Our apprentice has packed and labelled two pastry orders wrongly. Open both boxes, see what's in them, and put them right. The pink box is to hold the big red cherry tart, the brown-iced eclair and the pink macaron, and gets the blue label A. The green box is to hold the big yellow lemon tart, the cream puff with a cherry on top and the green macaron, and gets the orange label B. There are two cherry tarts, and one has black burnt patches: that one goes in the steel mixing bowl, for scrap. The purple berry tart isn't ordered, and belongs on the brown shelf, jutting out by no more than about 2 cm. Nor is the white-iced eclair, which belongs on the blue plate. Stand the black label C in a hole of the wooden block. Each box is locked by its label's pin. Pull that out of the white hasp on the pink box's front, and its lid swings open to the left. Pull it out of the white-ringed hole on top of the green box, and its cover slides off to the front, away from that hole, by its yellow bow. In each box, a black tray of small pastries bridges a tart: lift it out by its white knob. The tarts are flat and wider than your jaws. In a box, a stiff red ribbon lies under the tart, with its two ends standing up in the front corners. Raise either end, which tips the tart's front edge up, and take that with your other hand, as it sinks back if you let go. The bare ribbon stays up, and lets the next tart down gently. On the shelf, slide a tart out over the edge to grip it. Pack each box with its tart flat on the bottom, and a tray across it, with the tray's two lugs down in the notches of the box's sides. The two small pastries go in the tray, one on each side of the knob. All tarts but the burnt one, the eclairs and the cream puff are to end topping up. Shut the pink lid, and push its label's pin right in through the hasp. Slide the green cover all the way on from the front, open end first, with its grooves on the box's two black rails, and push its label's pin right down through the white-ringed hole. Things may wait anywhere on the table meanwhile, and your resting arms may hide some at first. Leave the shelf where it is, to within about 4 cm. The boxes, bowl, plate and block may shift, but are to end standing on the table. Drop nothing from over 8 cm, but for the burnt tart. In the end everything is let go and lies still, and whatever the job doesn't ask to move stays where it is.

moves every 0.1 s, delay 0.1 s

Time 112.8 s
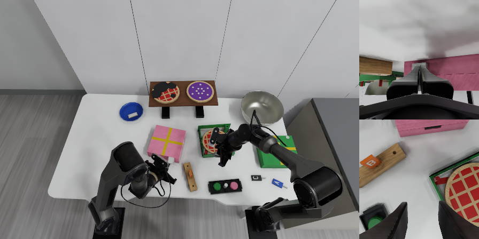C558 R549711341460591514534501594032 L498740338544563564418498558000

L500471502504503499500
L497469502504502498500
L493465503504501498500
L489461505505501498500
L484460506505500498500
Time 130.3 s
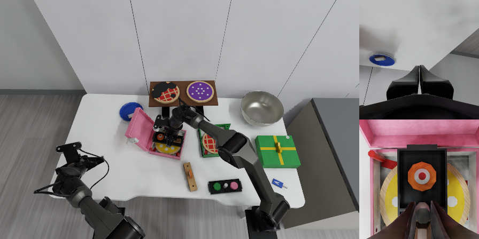C558 R495730368466594505521502598014 L417700329483578560404499474000

R500497502
R500497502
R500496502
R500496502
R501497502
R501498501
R501498501
R501497501
R501497501
R501498501
R501497501
R501498501
R501498501
R501498501
R513494493500496499490
R526490486500492499490
R535487481500488499490
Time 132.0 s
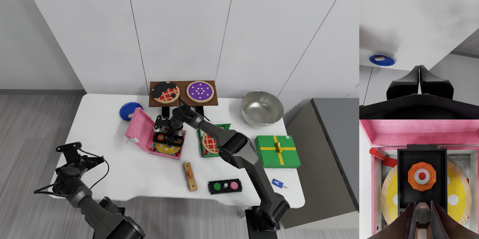C558 R500729364468595502516503599014 L417700329483578560404499474000

R525487489501491501490
R524488489502492502490
R527489486503492502490
R532489483503490502490
R535490482503490502490
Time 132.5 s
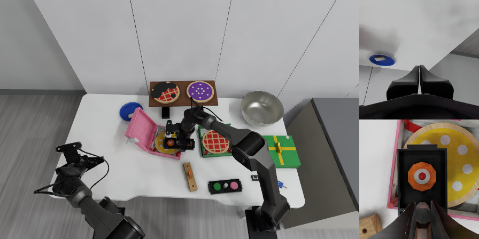C558 R511726358468595499504502600014 L417700329483578560404499474000

R536491482504490503490
R535492482504491503490
R535494482505491503490
R536496482506491503490
R536497483506491503490
